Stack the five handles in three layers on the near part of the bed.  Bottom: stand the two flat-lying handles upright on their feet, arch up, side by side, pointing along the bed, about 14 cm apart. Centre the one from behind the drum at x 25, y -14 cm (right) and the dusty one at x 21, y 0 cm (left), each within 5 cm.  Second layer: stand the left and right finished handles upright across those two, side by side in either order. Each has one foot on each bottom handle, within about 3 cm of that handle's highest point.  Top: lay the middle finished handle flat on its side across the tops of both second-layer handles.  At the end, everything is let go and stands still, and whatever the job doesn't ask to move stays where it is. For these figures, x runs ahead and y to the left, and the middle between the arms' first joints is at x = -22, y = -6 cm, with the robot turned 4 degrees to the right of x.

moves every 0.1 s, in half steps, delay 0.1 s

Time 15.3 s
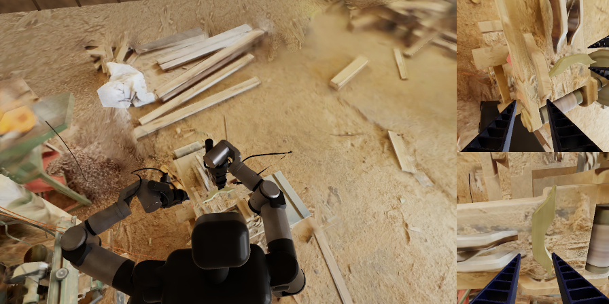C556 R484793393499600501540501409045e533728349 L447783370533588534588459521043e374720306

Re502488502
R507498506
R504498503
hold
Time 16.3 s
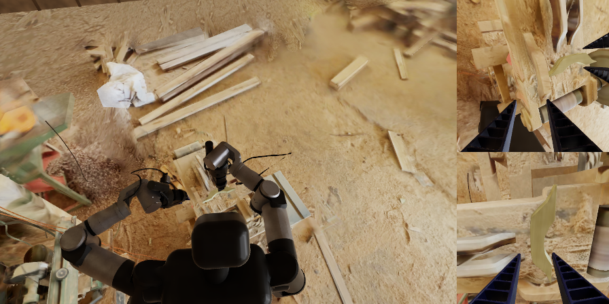C556 R485797393499600501540501408045e534729349 L447783370533588534588458521043e374720306

R501544496
R501534496
R500524498
R502522498e496498499
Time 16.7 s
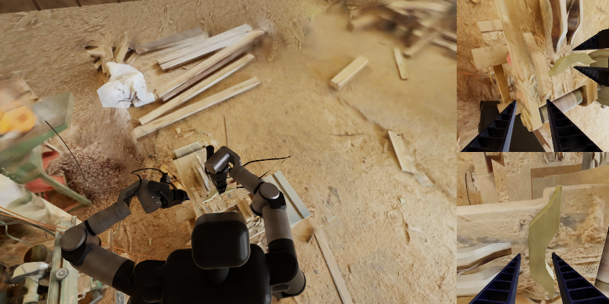C556 R485804392499600501540501408045e534733348 L447783370533588534588458521043e374720306

R500514500498498500460e498494502
R505504503500498498460
R500500500500500500469
R498500500500500500477
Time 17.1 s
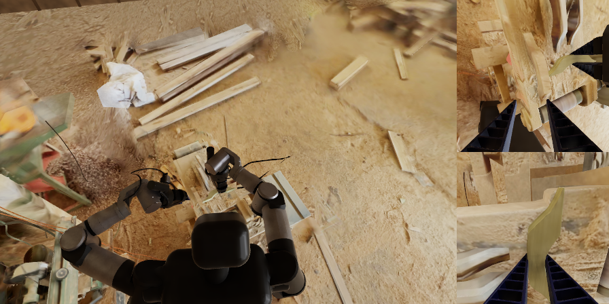C556 R485807392500600500541500409024e534732348 L447783370533588534588458521043e374720306

R500500500500500500477
R500500500500500500477
R500484500
R500466500
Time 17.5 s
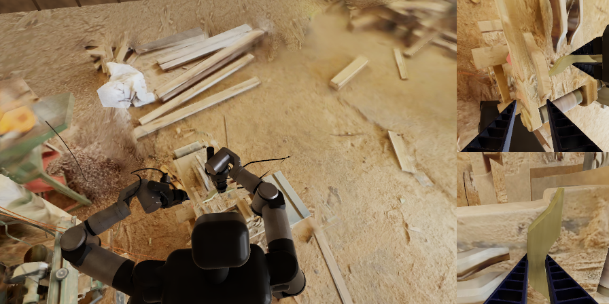C556 R485806392500600500541500409024e534732349 L447783370533588534588458521043e374720306

R498460500504496503490
R496466499505490507490
R495470497507480514490
R495474495511472517490
